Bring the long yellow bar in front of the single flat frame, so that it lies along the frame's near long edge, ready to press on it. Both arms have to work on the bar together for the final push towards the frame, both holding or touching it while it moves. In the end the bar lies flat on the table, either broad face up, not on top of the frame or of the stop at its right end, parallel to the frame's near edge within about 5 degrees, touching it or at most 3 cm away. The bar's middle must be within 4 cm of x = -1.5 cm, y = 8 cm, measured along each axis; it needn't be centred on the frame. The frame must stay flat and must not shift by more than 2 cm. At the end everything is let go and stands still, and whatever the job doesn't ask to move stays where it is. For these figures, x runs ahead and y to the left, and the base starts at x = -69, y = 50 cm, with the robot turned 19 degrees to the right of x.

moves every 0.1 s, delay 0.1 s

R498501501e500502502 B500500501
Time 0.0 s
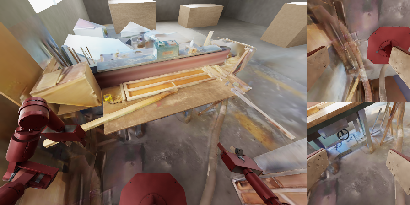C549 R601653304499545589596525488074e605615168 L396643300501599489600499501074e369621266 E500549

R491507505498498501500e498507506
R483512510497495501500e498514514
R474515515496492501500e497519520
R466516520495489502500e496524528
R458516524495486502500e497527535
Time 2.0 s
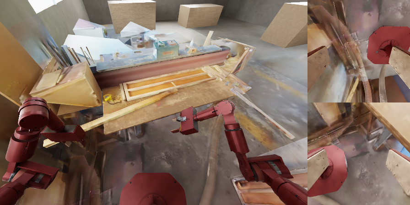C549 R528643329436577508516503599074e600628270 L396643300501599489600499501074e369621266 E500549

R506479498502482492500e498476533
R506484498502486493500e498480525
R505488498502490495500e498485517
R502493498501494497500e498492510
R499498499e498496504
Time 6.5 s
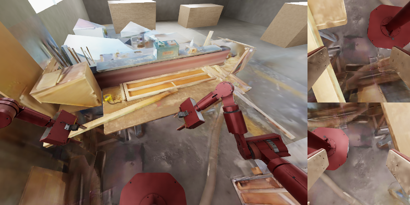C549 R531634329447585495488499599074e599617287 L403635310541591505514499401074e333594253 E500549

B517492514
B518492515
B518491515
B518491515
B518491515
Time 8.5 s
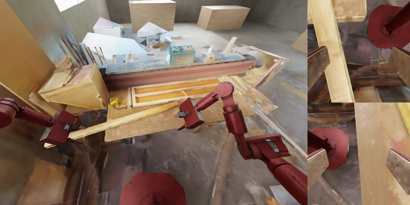C549 R535633326447585494488499599074e604617285 L407634307541591505515499401074e337593250 E500549

B518491515
B518492515
B517492515
B517492515
B517492515
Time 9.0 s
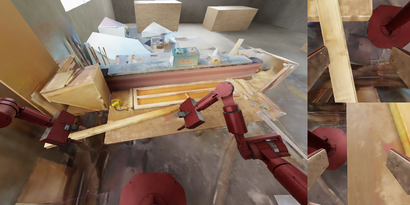C549 R531636325447585495488499599074e600619283 L403637307541591504514499401074e333596250 E500549

B517491515
B518491515
B518491515
B518491515
B518492515
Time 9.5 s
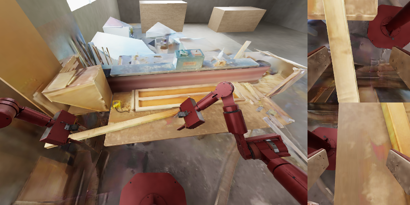C549 R534636327447585494488499599074e602620286 L406638308541591505514499401074e336596251 E500549

B517492515
B517492515
B517491515
B518491516
B518491515
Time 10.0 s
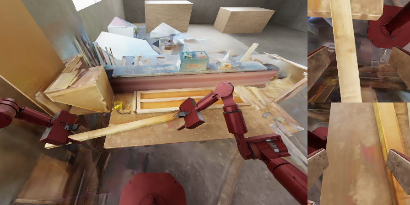C549 R529634324447585495488499599074e598617282 L401635306541591504514499401074e331594249 E500549

B518491515
B518491515
B517491515
B517492516
B517492516
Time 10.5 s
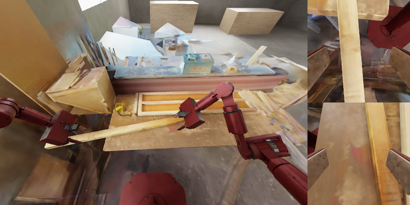C549 R535636327447585496490499599074e602620284 L406638311541591504512499401074e335596255 E500549

B517492515
B517491515
B518491515
B518491515
B518491515
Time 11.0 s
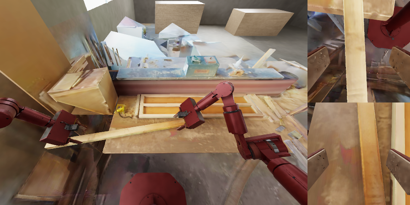C550 R532635326447585495489499599074e600618283 L404636309541591504513499401074e333595252 E500549

B517491515
B517491515
B517492515
B517492515
B513494511
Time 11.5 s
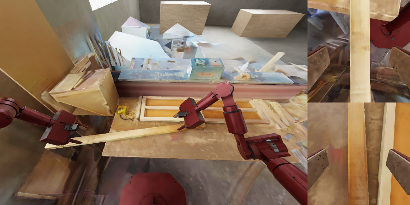C549 R533633328447585494488499599074e602617286 L406634309541591505514499401074e335593252 E500549

B508495507
B504497504
hold
hold
hold
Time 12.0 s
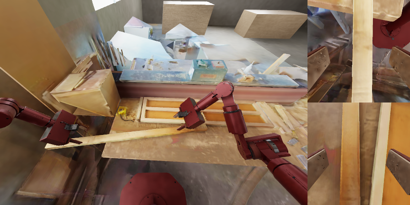C549 R535632328447585495489499599074e603615285 L407633310541591504514499401074e336592253 E500549

hold
R500503496500500500492 L501504497500500500492
R501506491500500500492 L501508494500501500492
R501508491 L500510494
R501510493 L500511496
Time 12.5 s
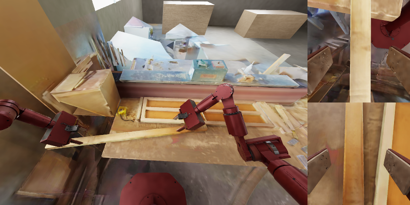C549 R535633325447585494488499599068e603617284 L407634309542591504513499401067e336592252 E500549

R500512495 L500512498
R500513497e496508491 L500512499
R501512499e495507491 L500512499
R500511499 L500511499
R500507500 L500507499
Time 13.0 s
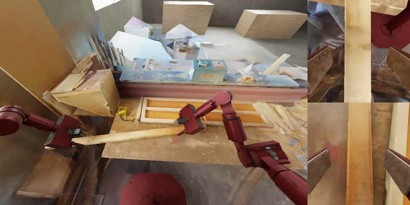C549 R535640323448585494488499599068e603620279 L407640308542591504512499401067e336594249 E500549

R500507500 L500506500e504508498
R500509500 L500508500e504509497
R500508500 L500508500
R500507500 L500507500
R500507500 L500506500
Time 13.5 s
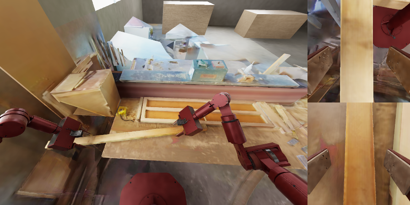C549 R535643323447585494488499599068e603622277 L407645308542591504512499401067e337597248 E500549

R500507500 L500505500
R500506500 L500505500
R500503500 L500504500
R500501500500500500460 L500501499500500500460
R500500500500500500460 L500500499500500500460
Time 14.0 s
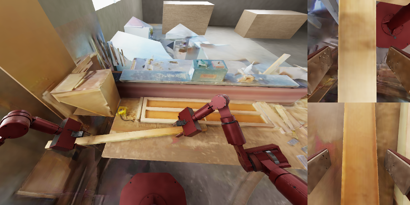C549 R535646323447585494488499599055e604623276 L407647308542591504512499401054e337597247 E500549

R500500500500500500460 L500500500500500500460
R500500500500500500461 L500500500500500500461
R500500500500500500461 L500500500500500500460
R500500500500500500461 L500500500500500500460
R500496500 L500496500
R500491500 L500491500
R500488500 L500488500
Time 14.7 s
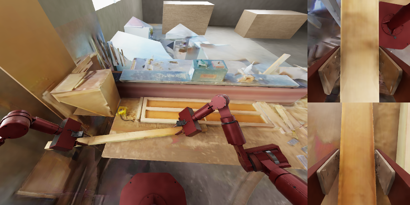C549 R535645323447585494488499599040e604623276 L407647307542591504512499401040e337597247 E500549

R500487500 L500487501
R500493500 L500493501e503503502
Le503505500
hold
hold
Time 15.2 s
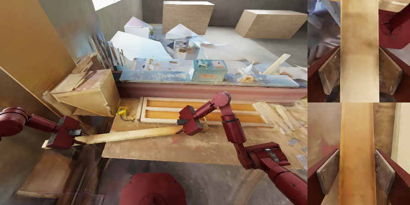C549 R535642323448585494488499599040e604621278 L407642308541591504512499401040e338597249 E500549

hold
R506500500 L506500500
R512500500 L511500500
R514500500 L513500501
R512500500 L512500501
R512500499 L512500501
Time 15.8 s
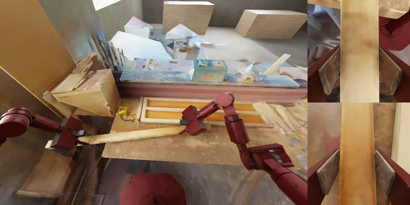C549 R539642323448585494488500599040e606622277 L412643307542591504512498401040e340599251 E500549

R513500499500501500490 L512500501
R513500499 L513500501500501500490
R512500499 L512500501
R512500499500501500490 L512500502e511508508
R513500498 L512500502e512509509
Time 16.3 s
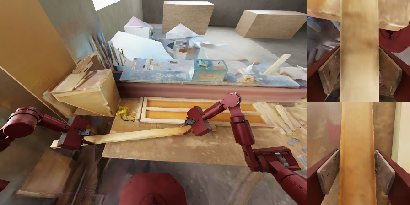C549 R546642322448585494489500599040e611622275 L419643308542591503511498401040e343601255 E500549

R514501498500501500490 L513500501500501500490
R512501498 L512500502
R512500498500501500490 L512500503500501500490
R514500498 L513500502
R514500497500502500490 L513500502500502500490
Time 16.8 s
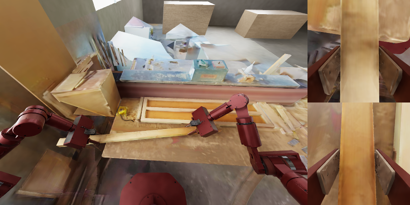C549 R553642321448585495490500600040e615622273 L425643309542591503509499400040e348604260 E500549

R512500497 L512500502
R512501497 L512499503
R513500497499502500490 L512500503500501500490
R514500497 L513500503e514507509
R513500498 L512500503500502500490e514507508
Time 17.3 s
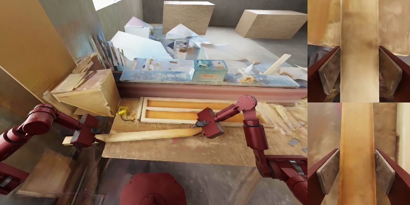C549 R560642320447585496493500600040e620623270 L432643310542591502507499400040e353605265 E500549

R512500497500502500490 L512500503
R513500497 L513500503
R514501497 L514500503500502500490
R513501497500502500490 L512500503
R512500497 L512500503
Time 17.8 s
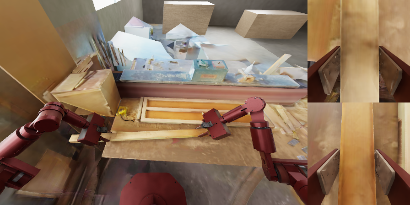C549 R567642318447585497495500600040e625623267 L439643312542591501504499400040e359607270 E500549

R513500497500502500490 L513499503500502500490
R514500497 L513499503
R512500497 L512500503
R512500497500501500490 L512500503500501500490
R513500497500502500490 L513500503500502500490
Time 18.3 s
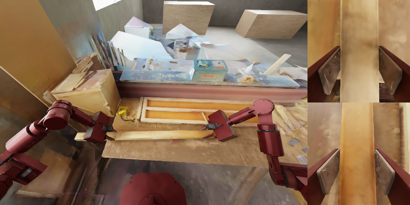C549 R574642316447585499498500600040e629623263 L445643314542591499502499400040e365608274 E500549

R514501497 L514500503e515504507
R512501497500502500490 L512500503e514504506
R512500497 L512500502500502500490
R513500497 L513500502
R514500497500501500490 L514500503
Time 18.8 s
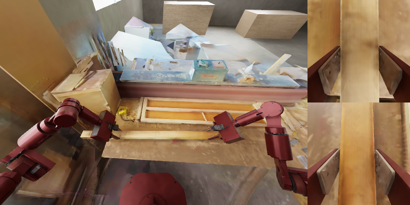C549 R581642315447585500500500600040e634623259 L452643316542591498499499400040e371609278 E500549

R512500497 L512500503500501500490
R512500498500502500490 L512499502
R513500498 L513500502500501500490
R514501497 L514500503
R512501498 L512500502500501500490
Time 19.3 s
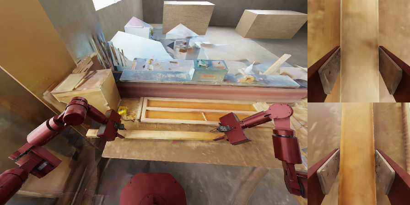C549 R587642313447585501503500600040e638622256 L459643317542591498497499400040e376608281 E500549

R512500498500501500490 L512500502
R513500498 L513500502
R514500498500501500490 L514499502500501500490
R512500499 L512500501
R512500499 L512500501
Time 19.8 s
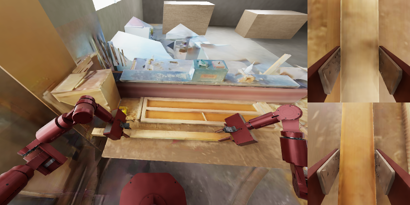C549 R594642312447585502504500600040e642620253 L466643318542591497495499400040e382608284 E500549

R513500499 L513500501
R514500499500501499490 L514499501500501500490
R512500499 L512500501
R512500499 L512500501
R513500500 L514500500
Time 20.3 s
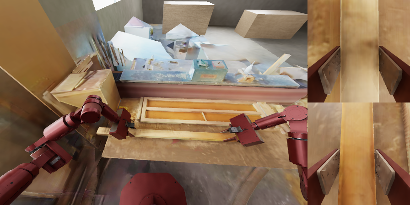C549 R601642312448585503505500600040e645619251 L473643319542591497495499400040e387607287 E500549

R514500500 L514500500
R512500500 L512500500
R512500500 L512499500
R513500500 L513500500
R514501500 L514500500
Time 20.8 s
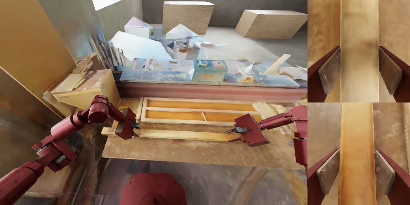C549 R608642312448585503505500600040e648617249 L480643319542591496494499400040e393607288 E500549

R512501500 L512500500
R511501500 L512501500
R513501500 L513501500
R514501500 L514501500
R512501500 L512502500
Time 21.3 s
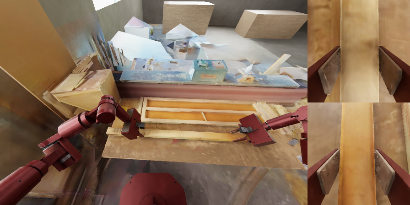C549 R615642312448585503505500600040e651615248 L487644319542591496494499400040e399606290 E500549

R512502500 L512502500
R513503501 L513502500
R513502501 L513502500
R512502500 L512502500
R512502500 L512502500
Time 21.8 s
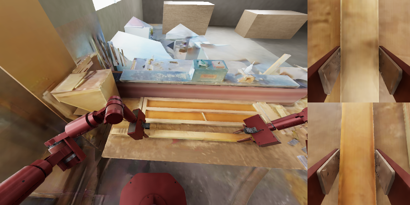C549 R621643312448585503505500600040e654613247 L493645319542591496494499400040e404605291 E500549

R513502500 L513502500
R514502500 L514502500
R512502500 L512502500
R512501500 L512501500
R513501500 L513501500
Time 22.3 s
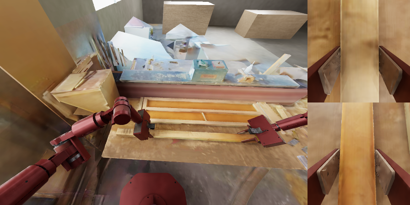C549 R628645312448585503505500600040e656611246 L500646319542591496494499400040e410604291 E500549

R514501500 L514500500
R512501500 L512500500e506491506
R512501501 L512501501e505490507
R513501502 L513502502
R508501501 L508500501
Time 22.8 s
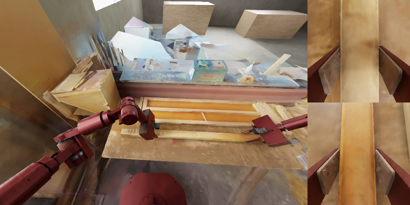C549 R635645312448585503505500600040e658609246 L507646320542591497494499400040e414601293 E500549

R506501503 L506500503
R508501505 L508501505
R507500508 L507501507e504489507
R504500510 L505500509e502487508
R502500511 L502499512
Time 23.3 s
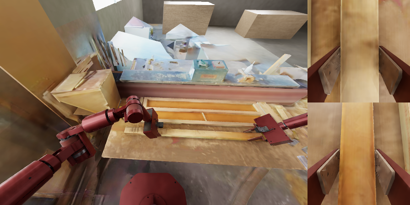C549 R639646315448585503505500600040e659608249 L511647322542591497494499400040e418598295 E500549

R501500512 L501499512
R501499512 L501500511
R500499511 L501500511
R500499509 L500500508e500489506
R500500506 L500500506e498489506
